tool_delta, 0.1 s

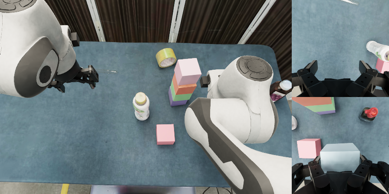R 211 668 202, -1 100 -1, 100 1 6, 65. L -213 563 267, 0 100 -1, 99 0 14, 85. Camera 869, 0 92 38, 100 0 0

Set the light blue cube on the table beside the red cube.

R491504590499501504460 L500500500
